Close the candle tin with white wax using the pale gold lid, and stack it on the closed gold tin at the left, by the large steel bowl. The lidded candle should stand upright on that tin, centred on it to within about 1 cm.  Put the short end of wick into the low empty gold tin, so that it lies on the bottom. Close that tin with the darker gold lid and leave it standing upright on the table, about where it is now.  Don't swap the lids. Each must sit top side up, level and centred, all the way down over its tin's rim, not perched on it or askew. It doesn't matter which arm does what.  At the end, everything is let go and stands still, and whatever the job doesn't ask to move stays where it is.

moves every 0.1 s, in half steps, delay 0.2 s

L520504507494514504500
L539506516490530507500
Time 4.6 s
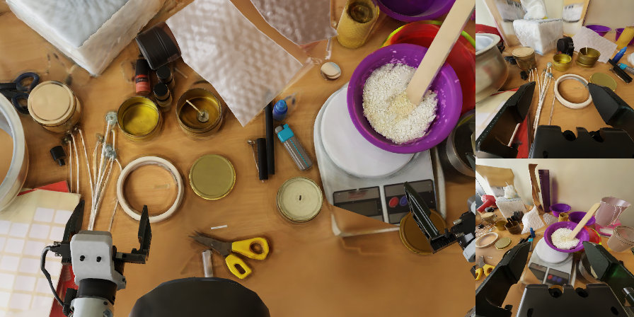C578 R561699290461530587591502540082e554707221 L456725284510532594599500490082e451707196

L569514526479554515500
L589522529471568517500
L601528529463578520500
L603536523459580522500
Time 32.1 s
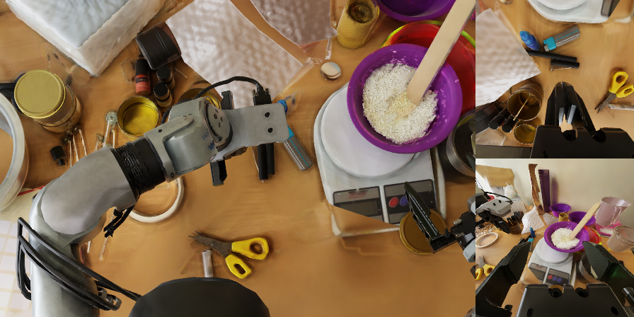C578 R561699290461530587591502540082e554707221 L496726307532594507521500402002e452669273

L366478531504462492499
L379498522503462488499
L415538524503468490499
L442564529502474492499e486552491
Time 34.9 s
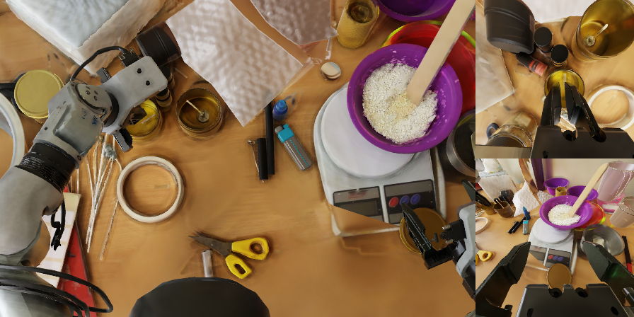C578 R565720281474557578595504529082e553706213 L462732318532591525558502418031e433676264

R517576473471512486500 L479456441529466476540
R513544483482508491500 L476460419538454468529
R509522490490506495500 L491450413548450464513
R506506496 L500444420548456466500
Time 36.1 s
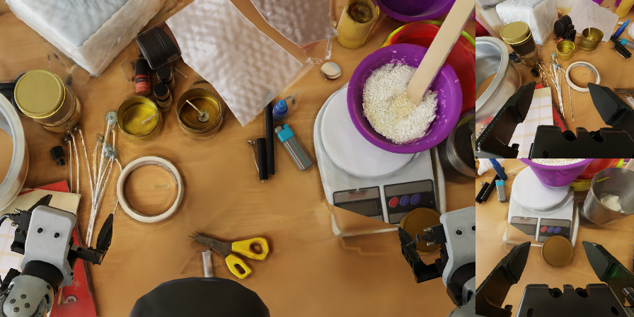C578 R568732277483571568597502522082e552705209 L445718277519552583597504475081e415657227

L497494472504494492500
L499500488
L499506490
L499506490
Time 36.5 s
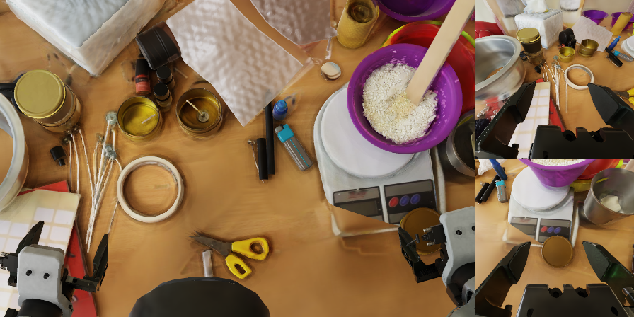C578 R567732277483571568597502522082e552705209 L445716274518546587598501479081e415658227

L499506490
L500504494
L500502496
hold
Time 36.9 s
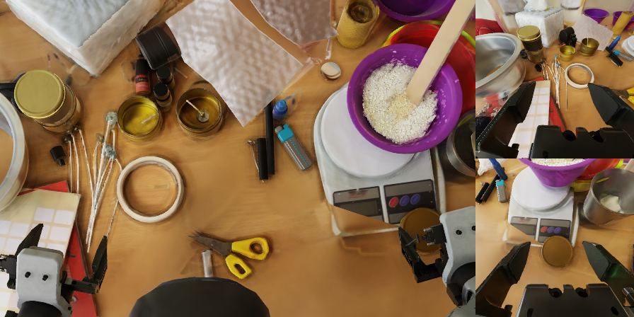C578 R568732277483571568597502523082e552705209 L445717273518548586598501480081e415658227

hold
hold
hold
R502520498
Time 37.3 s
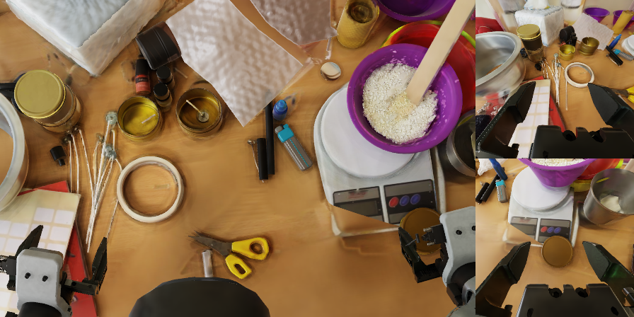C578 R568732277483571568597502523082e552705209 L445717273518548586598500480081e415658227

R502540498
R502552498
R498552500
R496540500
R496530500
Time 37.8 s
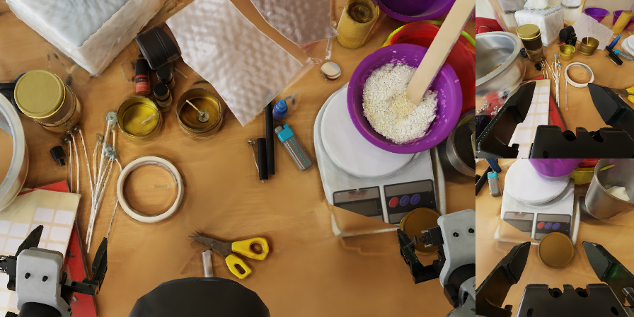C578 R569739276484571568598502522082e550706208 L445717273518548586598500480081e415658227

R496518500
R494512502
R494506502500498500460
R494504502500498502460
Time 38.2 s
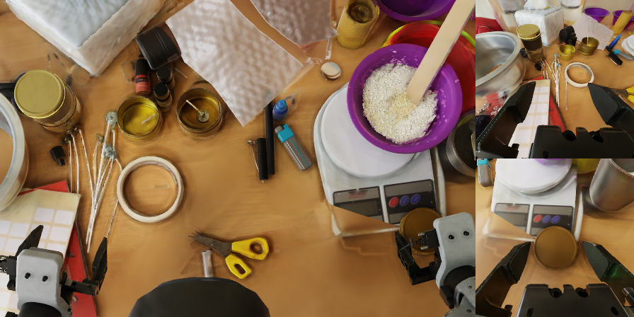C578 R569742276484571568598501522075e549706208 L445717273518548586598500480081e415658227

R494502502500498502460
R494502500500498502460
R496502500500498502460
R492478502
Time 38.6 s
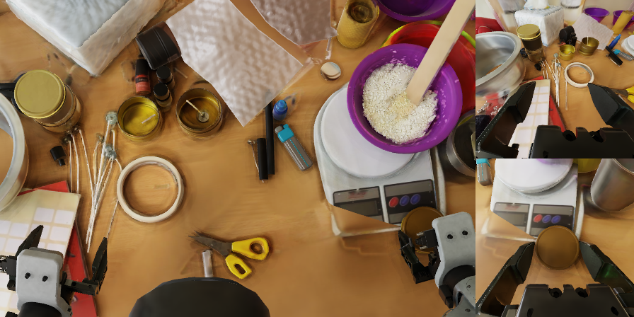C578 R569742276484571568597501522069e549706209 L445717273518548586598500480081e415658227

R490454503502496500490
R451440515504480494490
R418442528509466490490
R380460538509456490490
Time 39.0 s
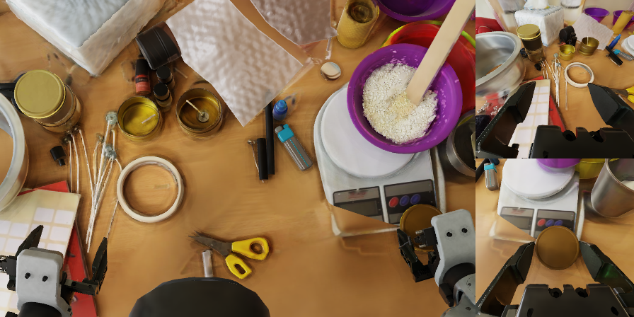C578 R564736278480570568596499529069e550706209 L445717273518548586598500480081e415658227

R368474541509458488490
R357480545509456488490
R355482544509456486490
R356486542507454486490
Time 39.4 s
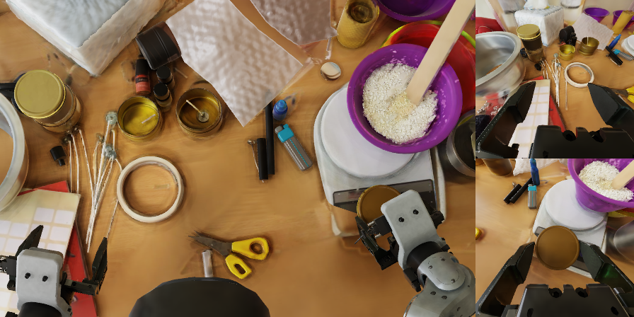C578 R544731285468568565586493550069e551707214 L445717273518548586598500480081e415658227

R354488540507454486490
R356490538507454486490
R358494537505454486490
R360496535505456484490
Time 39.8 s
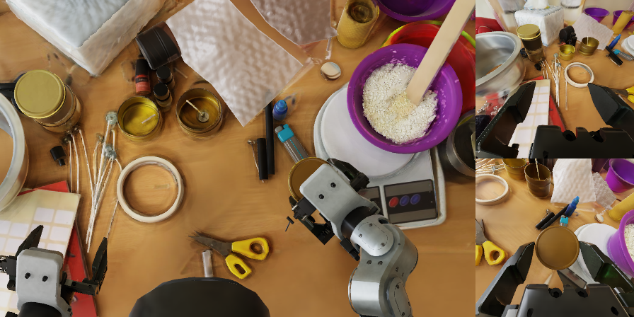C578 R518726294455567559568483572069e550709230 L445717273518548586598500480081e415658227

R360496535505456484490
R362496537505456484490
R364496541505456484490
R370502539507458486490
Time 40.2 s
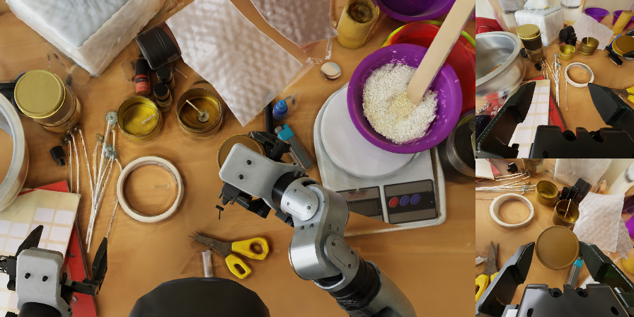C578 R494724301445568548544474586069e542706248 L445717273518548586598500480081e415658227

R374508533505460488490
R403520525505464490490
R427526520504468492490
R461518510502480496490
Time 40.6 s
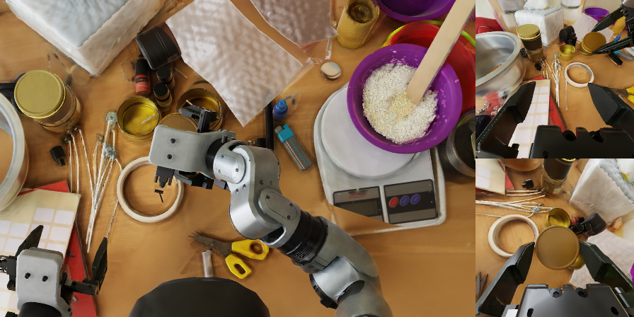C578 R473725308441571538520468592069e531701260 L445717273518548586598500480081e415658227

R476502505502488502490
R484490501502494504490
R486486501504496504490
R490484501
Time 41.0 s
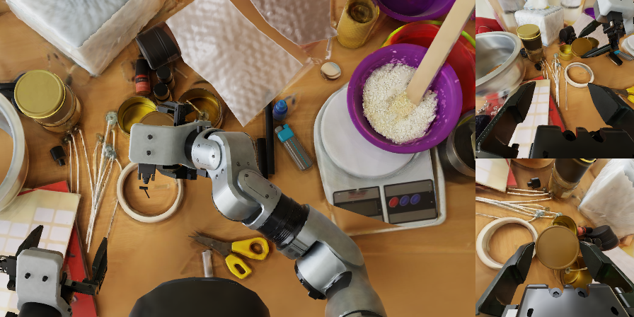C578 R469729309440573533512468594069e528699262 L445717273518548586598500480081e415658227

R488482501
R490486501
R494492502
R498496500
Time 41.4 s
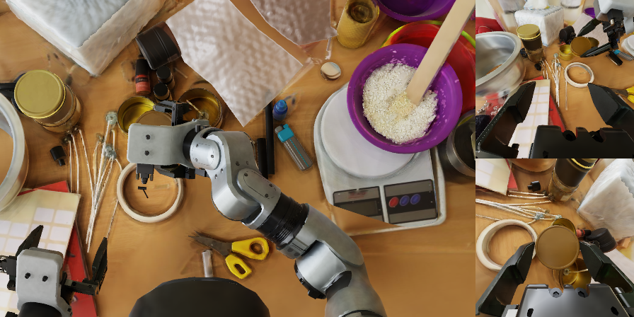C578 R468728309439572533512466593069e527699262 L445717273518548586598500480081e415658227

hold
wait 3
R479504515
R458508528
R454520532
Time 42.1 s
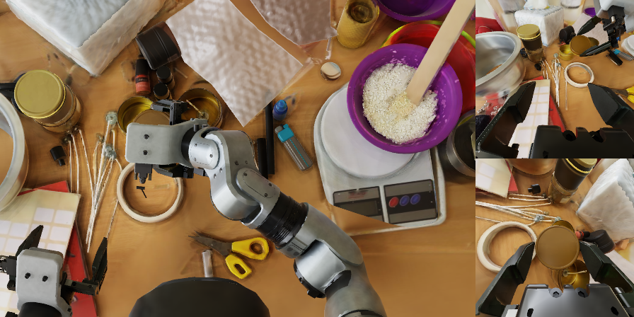C578 R467727310439571534512466593069e525698263 L445717273518548586598500480081e415658227

R468532528
R489534521
R499530516
R505522514498502500490
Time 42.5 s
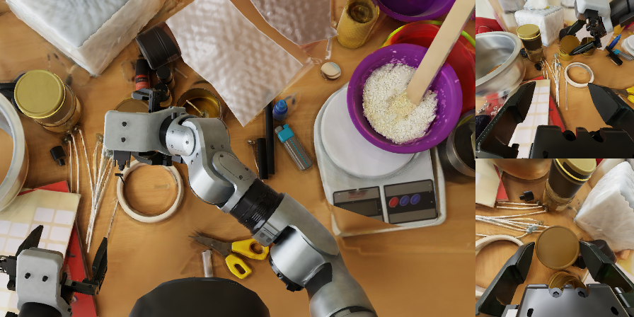C578 R460731315439572534512466593069e519694265 L445717273518548586598500480081e415658227

R505514514
R503508512490510505490
R501508510483518509490
R502510506477524513490
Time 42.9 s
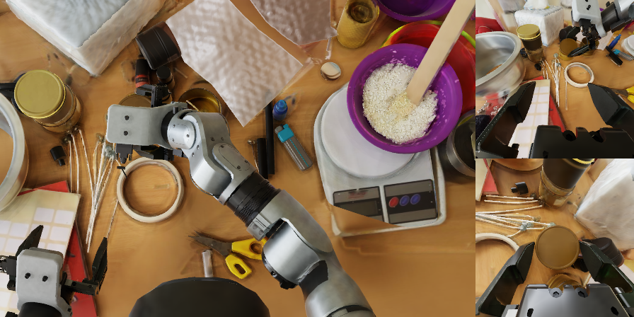C578 R462733317439572534514468594069e517692265 L445717273518548586598500480081e415658227

R504512506475526513490
R504512504475528513490
R508516502475528511490
R508520498478526509490
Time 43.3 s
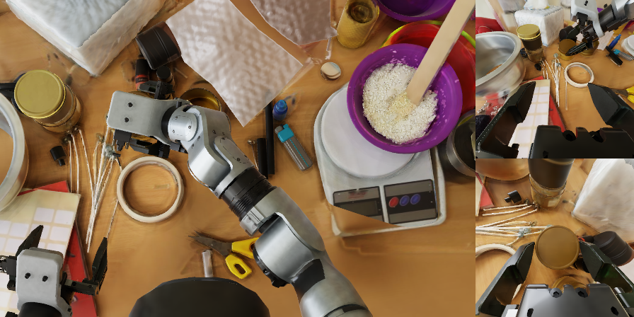C578 R461734319438571533532484593069e514691266 L445717273518548586598500480081e415658227

R504514498480522509490
R504510500488514505490
R504508498494506502490
R504506498
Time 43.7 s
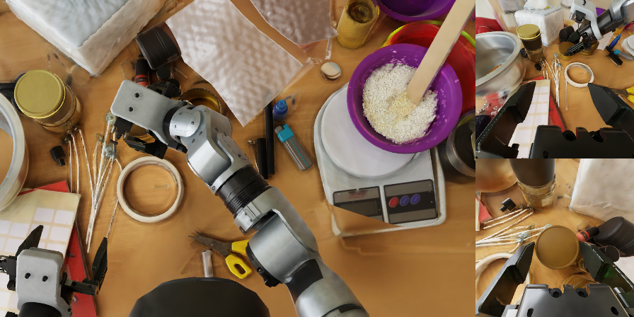C578 R461736319438571533543495590069e513690266 L445717273518548586598500480081e415658227

R502506498
R502506498
R504506498
R504506498
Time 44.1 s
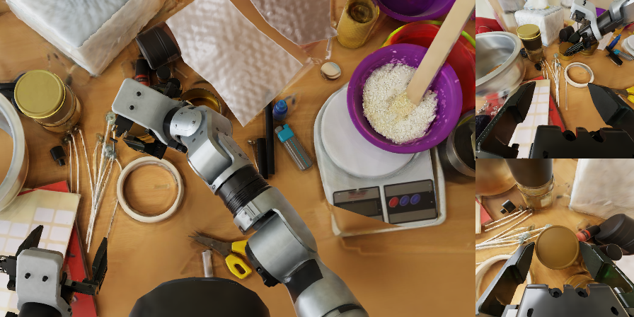C578 R461736319438571533544496590069e513690266 L445717273518548586598500480081e415658227

R504504498
R502504498
R502504498
R502504498
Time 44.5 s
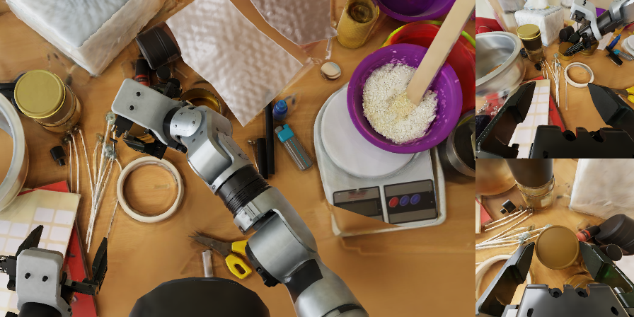C578 R461736319438571534543495590069e513690266 L445717273518548586598500480081e415658227

R502504500
R502504500
R502504500498500498514
R502504498498500498512
R502504498500500498510
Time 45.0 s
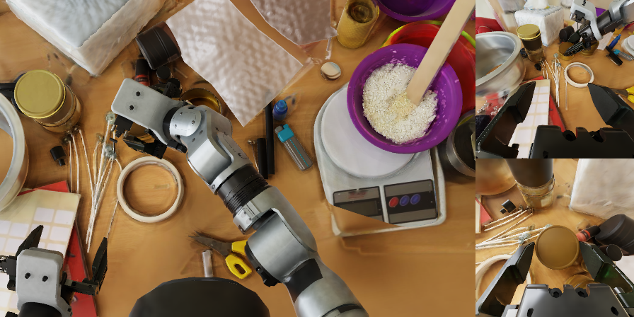C578 R461736319438571533543495590069e513689266 L445717273518548586598500480081e415658227

R494490502
R492484506506498502500
R496490506
R498474504
